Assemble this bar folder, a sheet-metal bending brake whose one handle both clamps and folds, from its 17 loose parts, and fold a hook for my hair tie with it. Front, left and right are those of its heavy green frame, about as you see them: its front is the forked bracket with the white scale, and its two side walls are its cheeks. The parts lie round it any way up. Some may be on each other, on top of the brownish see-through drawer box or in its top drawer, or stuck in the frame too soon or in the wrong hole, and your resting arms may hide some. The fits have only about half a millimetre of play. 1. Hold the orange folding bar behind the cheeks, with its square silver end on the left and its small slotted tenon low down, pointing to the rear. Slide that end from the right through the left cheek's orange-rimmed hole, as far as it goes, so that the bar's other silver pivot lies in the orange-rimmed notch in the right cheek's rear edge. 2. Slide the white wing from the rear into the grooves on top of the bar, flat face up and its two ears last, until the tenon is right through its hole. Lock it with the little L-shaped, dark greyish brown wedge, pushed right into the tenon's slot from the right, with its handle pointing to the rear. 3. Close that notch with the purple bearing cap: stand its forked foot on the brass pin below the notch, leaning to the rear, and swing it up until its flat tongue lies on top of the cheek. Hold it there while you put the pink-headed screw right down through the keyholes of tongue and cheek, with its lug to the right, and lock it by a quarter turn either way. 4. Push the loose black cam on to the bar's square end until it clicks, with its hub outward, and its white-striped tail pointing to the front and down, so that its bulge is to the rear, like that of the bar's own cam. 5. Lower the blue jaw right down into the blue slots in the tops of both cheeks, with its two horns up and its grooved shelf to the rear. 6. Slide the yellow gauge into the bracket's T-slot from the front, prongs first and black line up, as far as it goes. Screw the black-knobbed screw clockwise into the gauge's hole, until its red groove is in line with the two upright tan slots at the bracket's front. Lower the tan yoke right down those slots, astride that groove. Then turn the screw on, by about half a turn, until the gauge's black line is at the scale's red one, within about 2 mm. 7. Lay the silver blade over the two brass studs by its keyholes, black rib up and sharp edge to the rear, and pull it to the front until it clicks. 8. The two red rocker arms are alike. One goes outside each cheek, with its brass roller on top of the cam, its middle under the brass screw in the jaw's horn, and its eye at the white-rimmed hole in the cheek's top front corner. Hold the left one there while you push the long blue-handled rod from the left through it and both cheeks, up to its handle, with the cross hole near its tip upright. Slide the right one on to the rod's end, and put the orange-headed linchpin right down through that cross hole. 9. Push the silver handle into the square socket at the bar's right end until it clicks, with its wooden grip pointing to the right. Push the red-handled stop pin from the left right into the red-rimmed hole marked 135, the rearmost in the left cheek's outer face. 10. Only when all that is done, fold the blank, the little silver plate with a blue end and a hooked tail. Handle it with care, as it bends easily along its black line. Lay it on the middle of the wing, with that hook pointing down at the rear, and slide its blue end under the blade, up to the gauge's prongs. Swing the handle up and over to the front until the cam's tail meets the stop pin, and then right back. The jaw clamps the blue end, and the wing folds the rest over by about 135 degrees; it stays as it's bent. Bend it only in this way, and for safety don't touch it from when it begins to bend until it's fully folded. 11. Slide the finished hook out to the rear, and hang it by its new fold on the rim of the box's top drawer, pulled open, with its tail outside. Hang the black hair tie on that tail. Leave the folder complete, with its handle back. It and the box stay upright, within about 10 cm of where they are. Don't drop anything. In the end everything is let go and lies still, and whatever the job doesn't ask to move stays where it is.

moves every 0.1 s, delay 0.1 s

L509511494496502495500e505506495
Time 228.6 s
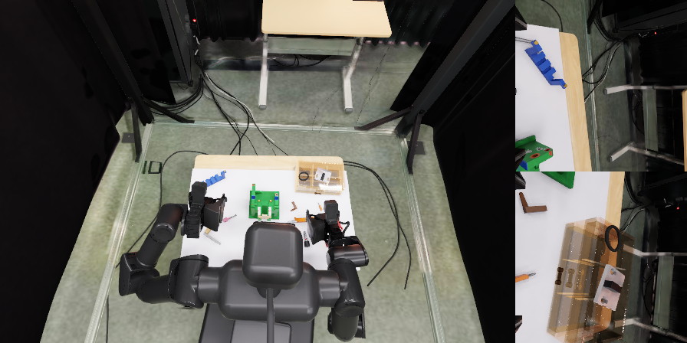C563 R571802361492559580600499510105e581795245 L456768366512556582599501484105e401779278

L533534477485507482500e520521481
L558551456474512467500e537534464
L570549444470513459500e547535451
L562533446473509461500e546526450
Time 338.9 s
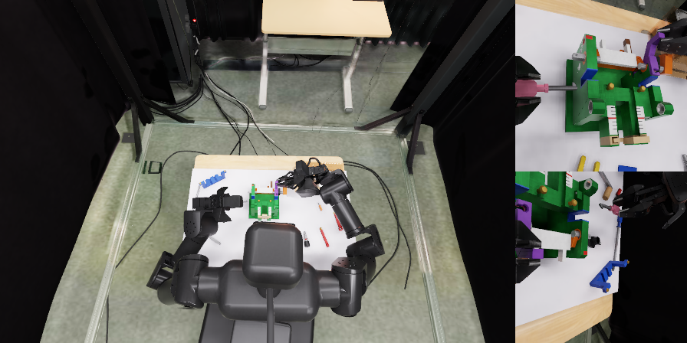C563 R526801390413549504503496600009e603778307 L481801368547581535499540409017e420792281

L547455516525523516490e519499541
L538462512522518515490e516496535
L528471508517513513490e513496528
L518482503510508508490e508497518
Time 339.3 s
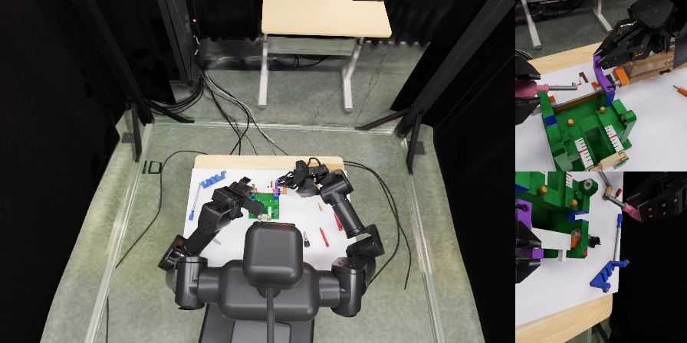C563 R526801390413549504503496600009e603778307 L498785374542576549464564432017e427792295

L508492501504504503490e503498508
L502498501
hold
hold
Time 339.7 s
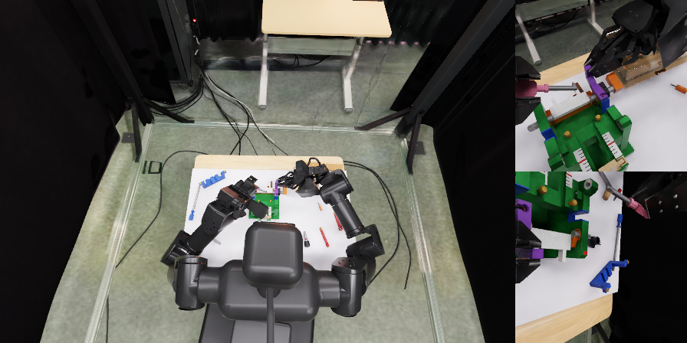C563 R526801390413549504503496600009e603778307 L501782374541575551457566438017e429791299

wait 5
L502501500501501502490e502500501
L509503501505504508490e505499506
L519506502509508515490e509498512
L528509501513513522490e513496518
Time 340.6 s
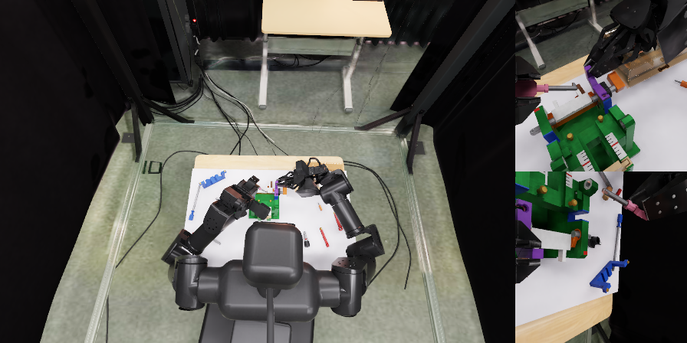C563 R526801390413549504503496600009e603778307 L503782375537576554450565443017e430791301

L533510501517516528490e516495521
L534512500519517532490e518493523
L533512500520517535490e518491524
L529511500521516536490e517490524
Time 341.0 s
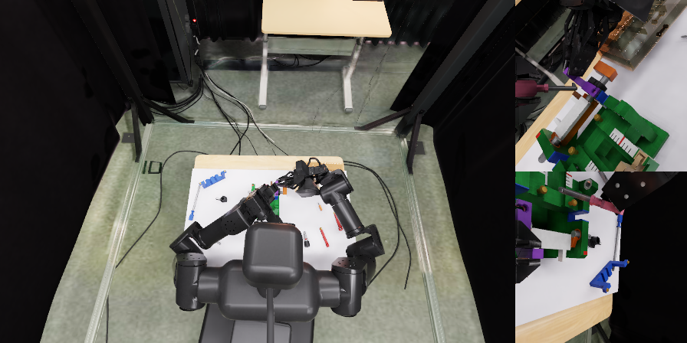C563 R526801390413549504503496600009e603778307 L515786376519572567417548473017e437789309

L525508500521515534490e516490521
L519506500519512530490e513491517
L513504500515509524490e510492514
L508502500509505515490e506495509
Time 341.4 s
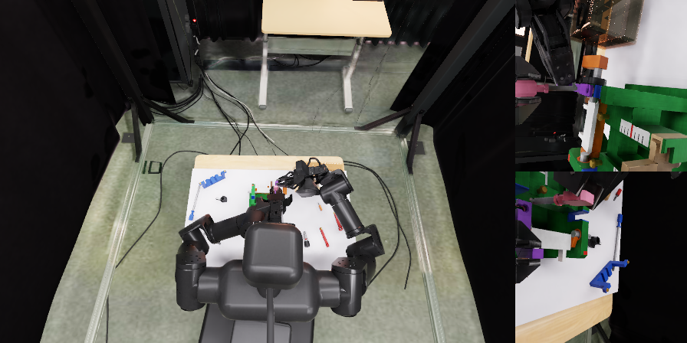C563 R526801390413549504503496600009e603778307 L524788376504555584400509499017e443785316

L503501500504502506490e503498503
hold
hold
hold
